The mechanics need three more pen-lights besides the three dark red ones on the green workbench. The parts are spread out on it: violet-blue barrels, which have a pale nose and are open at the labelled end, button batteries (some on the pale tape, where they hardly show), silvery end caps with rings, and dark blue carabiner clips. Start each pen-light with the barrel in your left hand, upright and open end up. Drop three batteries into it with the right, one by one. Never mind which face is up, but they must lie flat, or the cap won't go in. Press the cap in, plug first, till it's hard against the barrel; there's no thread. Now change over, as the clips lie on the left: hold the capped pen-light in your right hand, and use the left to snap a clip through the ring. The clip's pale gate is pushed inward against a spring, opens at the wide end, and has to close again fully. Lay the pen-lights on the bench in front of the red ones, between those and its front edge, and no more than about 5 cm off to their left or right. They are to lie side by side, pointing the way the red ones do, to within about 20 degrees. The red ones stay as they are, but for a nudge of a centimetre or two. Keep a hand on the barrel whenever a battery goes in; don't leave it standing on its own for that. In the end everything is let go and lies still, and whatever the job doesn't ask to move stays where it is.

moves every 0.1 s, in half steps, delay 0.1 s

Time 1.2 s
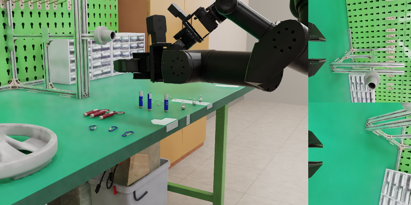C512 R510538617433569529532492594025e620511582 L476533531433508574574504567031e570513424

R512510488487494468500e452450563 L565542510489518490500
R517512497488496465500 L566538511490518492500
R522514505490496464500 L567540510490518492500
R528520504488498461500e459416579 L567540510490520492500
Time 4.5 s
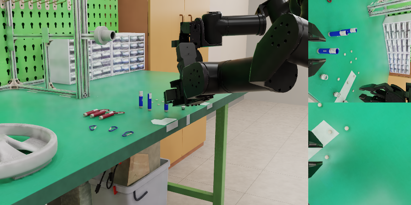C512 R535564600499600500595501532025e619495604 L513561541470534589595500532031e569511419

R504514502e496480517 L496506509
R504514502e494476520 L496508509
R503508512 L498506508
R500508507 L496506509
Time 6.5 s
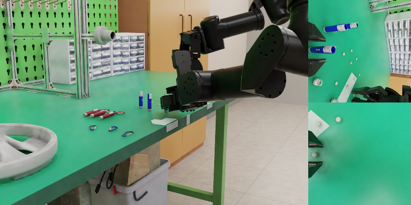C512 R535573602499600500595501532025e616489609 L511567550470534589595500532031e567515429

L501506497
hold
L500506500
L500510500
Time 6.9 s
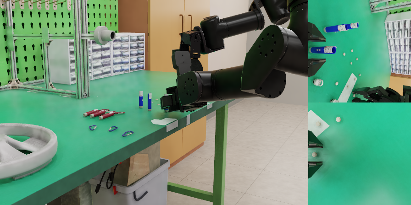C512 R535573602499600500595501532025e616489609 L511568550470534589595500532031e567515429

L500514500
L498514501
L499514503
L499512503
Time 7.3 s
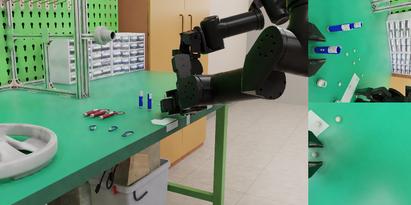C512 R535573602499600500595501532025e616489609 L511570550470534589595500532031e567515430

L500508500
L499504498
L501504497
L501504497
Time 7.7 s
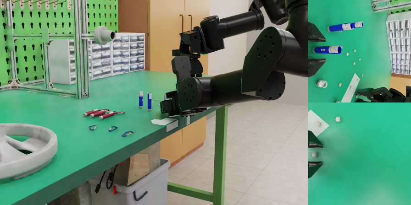C512 R535573602499600500595500532025e616489609 L511571551470534589595500532031e567516431

L501504497
L501504497
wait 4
L498500504
L496498509
L497498507
L500498504
R500500500500500500476 L499498503500500500469
R500500500500500500476 L499498503500500500469
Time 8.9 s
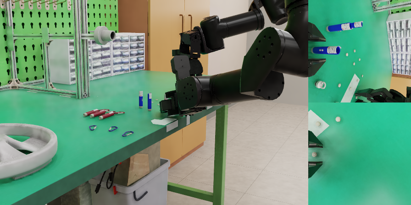C512 R535573602500600500595500532020e616489609 L511571551470534589595500532025e567516432

R500496500500500500486 L498498501500500500481
R501496502501500502493 L498498501500500500488
R501496502501500502493 L498498501500500500488
R499498503500502500493 L498498501500500500488
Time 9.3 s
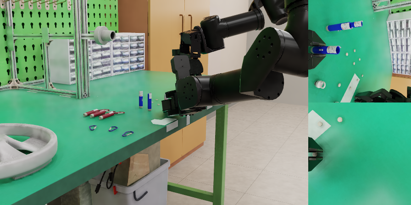C512 R536573601500600500595500533007e617489609 L511571551470534589595500532013e567516431

R496468498 L499474498
R493438488 L500452496
R477436470 L502452487
R471452457e477482505 L505468478
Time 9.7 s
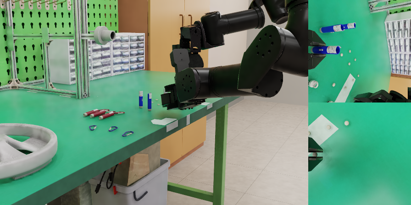C512 R536568599501600500595499532007e617488610 L510566551470535589595500532013e566515430

R469460442e468480501 L505476474
R475468464 L504484483
R476470461 L503490486
R474468450 L503490486
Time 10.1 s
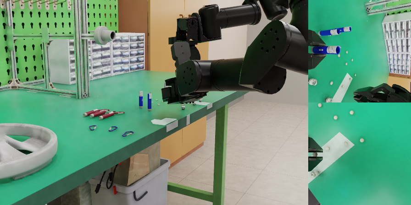C512 R531560590500600500595500532007e612485610 L510561548470534589595500532013e567513425

R469464434e458482493 L502488485
R478474457e466472502 L503492489
R475470464 L503498493
R472466454 L504500495
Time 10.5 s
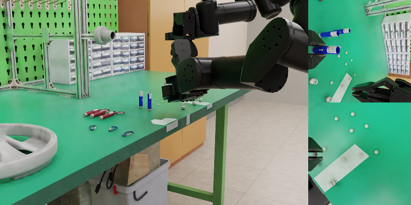C512 R528556580501600499595500532007e607483609 L510559546470534589595501532013e567512423

R467462436 L502500496
R478474457e464474494
R478474457e459466495
R473466456
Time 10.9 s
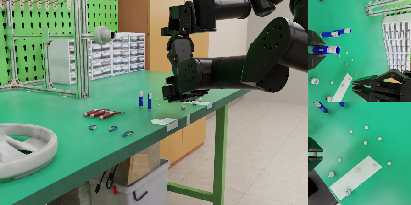C512 R523550569501600499595500531007e599481605 L511559545470535589595500532013e567512422

R467460438
R478474457
R478482460e462470484
R477484455e455464481
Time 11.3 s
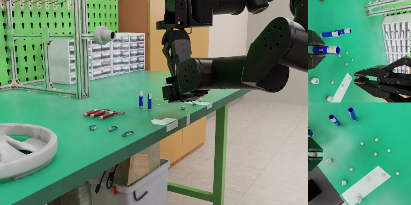C512 R519545560500600500595500532007e593479602 L511559545470534589595500532013e567512422

R473478456
R480486472
R485496476
R486498478e474478485
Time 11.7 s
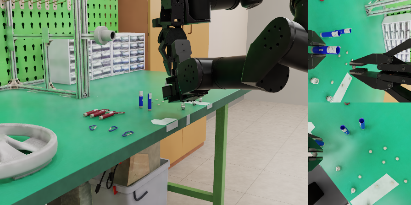C512 R515543552500600500595500532007e585474598 L511559545470534589595500532012e567512422

R490498476e475476487
R487494487
R489496486
R492498491
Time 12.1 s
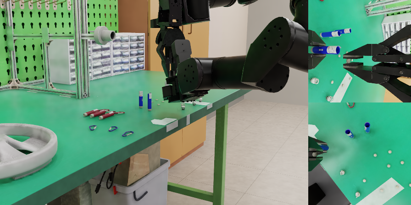C512 R513544547500600500595500532007e582472595 L511559545470534589595500532012e567512422

R492498491
R491498489
R492498486
R494498490
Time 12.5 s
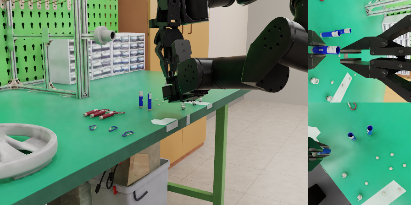C512 R512544545500600500595500532007e580472593 L511559545470534589595500532012e567512422

R496500493
hold
Re496490500
Re497490502
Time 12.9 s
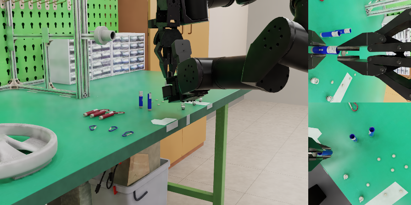C512 R512544544500600500595500532007e580472592 L511559545470534589595500532012e567512422

R495494503
R498496501
hold
hold
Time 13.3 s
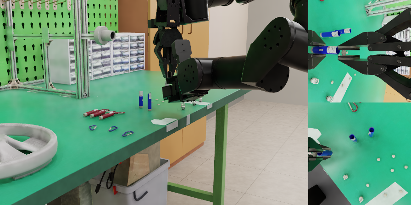C512 R511544544500600500595500532007e579471592 L511559545470534589595500532012e567512422

hold
hold
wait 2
R498506501
R497512499
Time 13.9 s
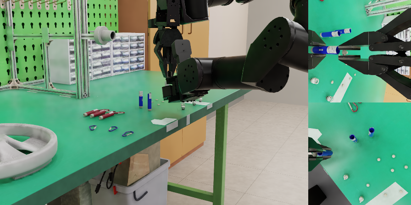C512 R511544544500600500595500532008e579471592 L511559545470534589595500532012e567512422

R497512499
R500512496
R498510497
R500506496
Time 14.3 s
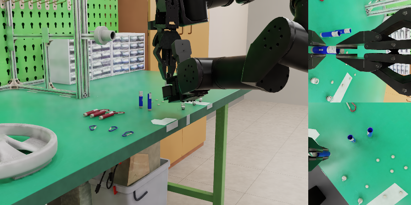C512 R511546545500600500595500531008e579471592 L511559545470534589595500532013e567512422

R500504496
R501502494
R502502496
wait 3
R499500498
R499502498
hold
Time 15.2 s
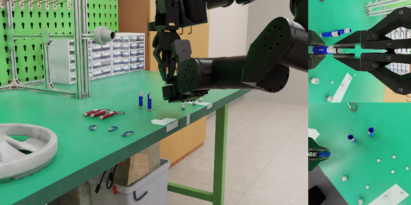C512 R511546544500600500595500532008e579472591 L511559545470534589595500532013e567512422

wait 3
R498498501
R498496504
R498498504
R499498503
hold
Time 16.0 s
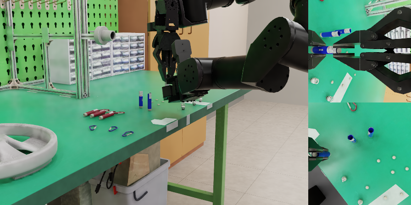C512 R511546545500600500595500532008e579472591 L511559545470534589595500532013e567512422

hold
R498498501500500500514
R498498501500500500508
R498498501500500500505
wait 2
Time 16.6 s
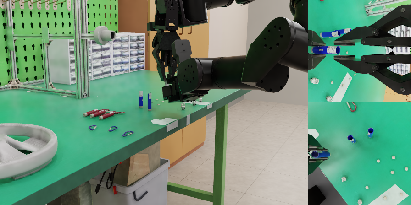C512 R510546545500600500595500532015e579471592 L511559545470534589595500532013e567512422

hold
R497492525499500498509
R492486552500500500509
R486502572501504502506
R485520570
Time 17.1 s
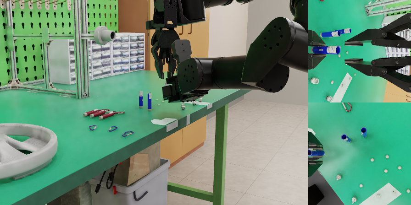C512 R510545549500600500594500533022e580470594 L511559545470534589595500532013e567512422

R487530571
R493544561
R495558550
R498566543e508536486
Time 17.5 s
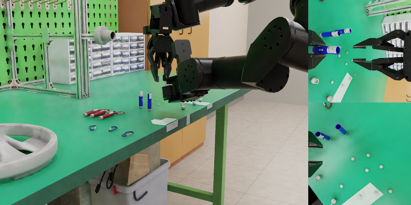C512 R506551563499600499595501532023e583471596 L511559545470534589595500532013e567512422

R500542526e506530487
R501540516
R496542521
R499544529
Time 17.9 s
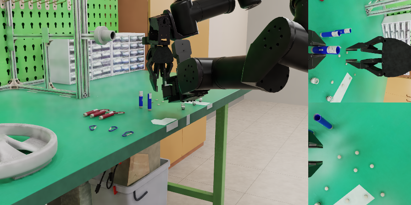C512 R505560570499600499595501532023e584476595 L511559545470534589595500532013e567512422

R501532516
R501528509
R499528506
R501526506e498520482
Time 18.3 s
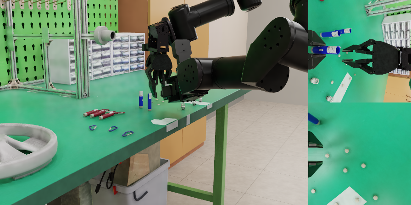C512 R505566574499600499595501531023e583478592 L511559545470534589595500532013e567512422

R502522503e499520484
R502520496
R501512497
R499510498
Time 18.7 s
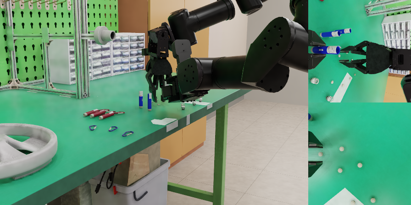C512 R505570575500600500595500531023e583480590 L511559545470534589595500532013e567512422

R499514498
R501518497
R502516496
R502510496
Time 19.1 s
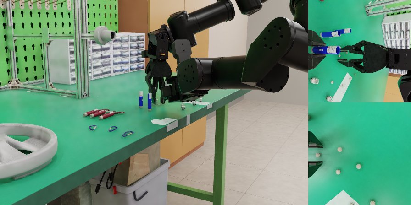C512 R505572575500600500595500531023e583481589 L511559545470534589595500532013e567512422

R501504497
R501502497
R501502497
R501502497
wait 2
R501502497
R500504500
R500502500
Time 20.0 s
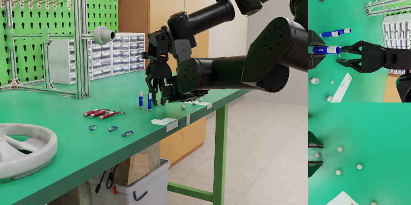C512 R505573575500600500595500531023e582481588 L511559545470534589595500532013e567512422

hold
R500500500502500499477
R501500502502500499477
R501500502500500500487
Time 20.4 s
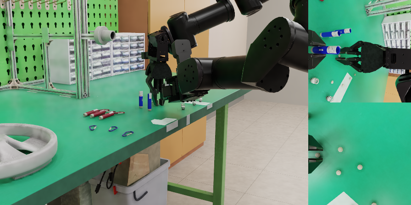C512 R505573574500600500595500532010e582481588 L511559545470534589595500532013e567512422

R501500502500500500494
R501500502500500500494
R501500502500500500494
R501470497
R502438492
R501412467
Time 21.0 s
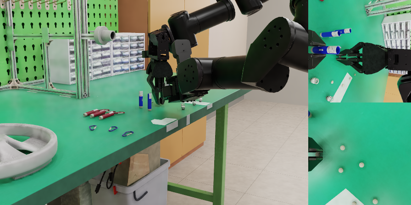C512 R506572574501600500595499532007e583481589 L511559545470534589595500532013e567512422

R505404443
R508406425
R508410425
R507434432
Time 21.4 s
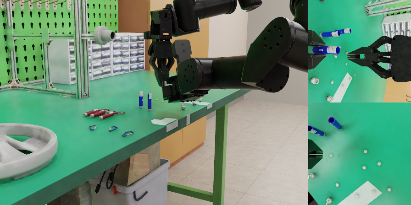C512 R508552563501600500595499531001e584476595 L511559545470534589595500532013e567512422

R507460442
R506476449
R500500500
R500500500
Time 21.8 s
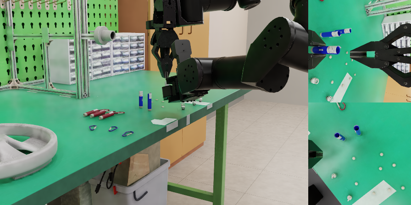C512 R509545553500600500595500532000e583475594 L511559545470534589595500532013e567512422

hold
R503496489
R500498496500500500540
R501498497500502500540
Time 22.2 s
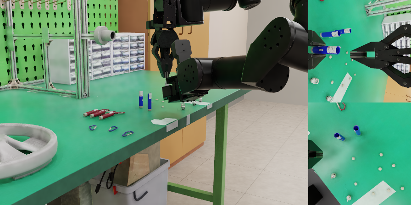C512 R509545553500600500595500531005e583475594 L511559545470534589595500532013e567512422

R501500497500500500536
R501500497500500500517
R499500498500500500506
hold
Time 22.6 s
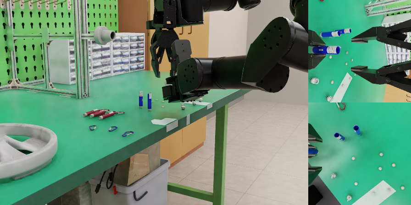C512 R509545553500600500595500531043e583475594 L511559545470534589595500532013e567512422

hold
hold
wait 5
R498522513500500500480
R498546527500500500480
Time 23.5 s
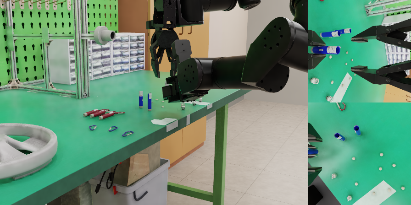C512 R509546553500600500595500531042e583476594 L511559545470534589595500532013e567512422

R500562538501500497486
R502566541e504506500
R501558537e502506499
R499552533
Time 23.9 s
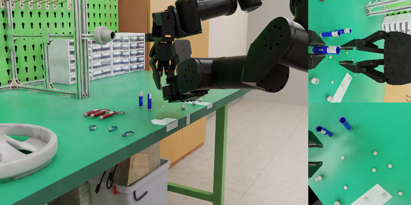C512 R509557559501600500595500532025e584478594 L511559545470534589595500532013e567512422

R498546527
R501542521
R500526512
R500522507
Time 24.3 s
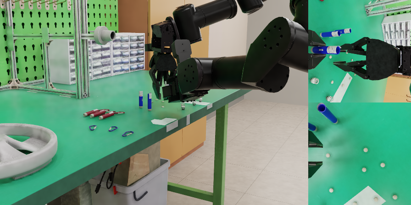C512 R508566565501600500595499531025e584480592 L511559545470534589595500532013e567512422

R499522506
R501522506
R500518504
R499514503
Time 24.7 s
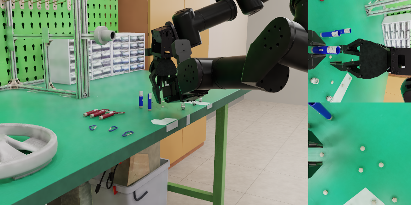C512 R508570566501600500595499531025e584481591 L511559545470534589595500532013e567512422

R500514500
R500516500
R500516500
R500510500
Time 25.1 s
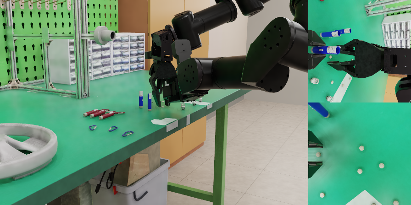C512 R508572566501600500595499531025e584482590 L511559545470534589595500532013e567512422

hold
hold
hold
hold
R500500500500500500475
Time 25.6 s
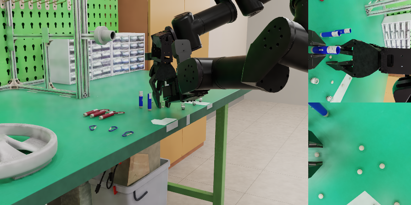C512 R508573566501600500595499531025e584482589 L511559545470534589595500532013e567512422

R500500500500500500475
R500500500500500500486
R500500500500500500494
R500500500500500500494
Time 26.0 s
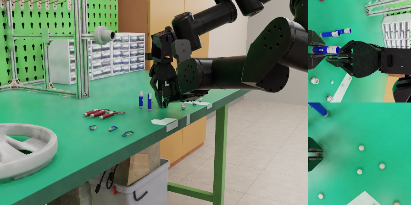C512 R508573566501600500595499531007e584482590 L511559545470534589595500532013e567512422

R500500500500500500494
R500472500
R501444497
R498414485
R498400471
R498398459
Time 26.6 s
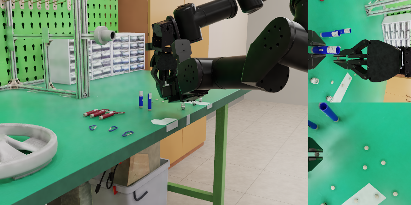C512 R509562563502600501595498531007e584479593 L511559545470534589595500532013e567512422

R499402456
R499432453
R499462453
R504480457
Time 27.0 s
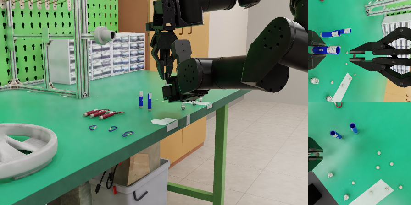C512 R510546554501600500595499531007e583474595 L511559545470534589595500532013e567512422

R502486473
R501494478e488482496
R501498478e488482496
R500498481
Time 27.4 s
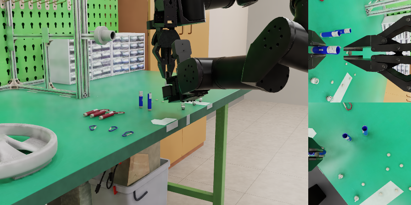C512 R510545548501600500595499531007e581473593 L511559545470534589595500532013e567512422

R501500483
R502500485
R503500489
R502504492
